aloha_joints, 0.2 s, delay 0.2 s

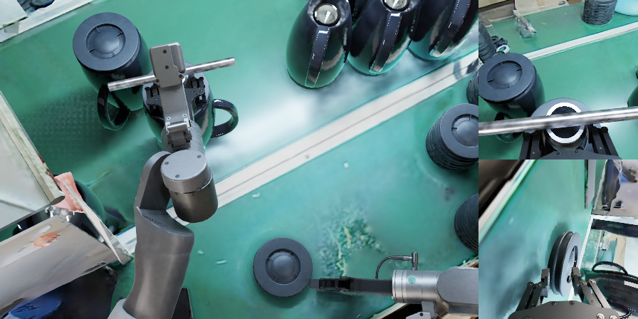R joints -18 53 -54 -92 -73 0 -27, 191 -106 30, 49 76 -42, 22 35 91, 29. L joints -35 8 45 -91 -57 46 45, 577 -27 272, 80 -26 -54, -30 -95 1, 50. Camera 197 61 1087, 25 -14 -96, -48 -88 0
[-0.614, 0.146, 0.792, -1.597, -0.997, 0.798, 0.787, 0.69, -0.317, 0.933, -0.936, -1.614, -1.273, -0.008, -0.469, 0.40]

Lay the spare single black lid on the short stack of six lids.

[-0.614, 0.146, 0.792, -1.596, -0.996, 0.798, 0.787, 0.11, -0.307, 0.915, -0.940, -1.586, -1.282, -0.016, -0.483, 0.40]
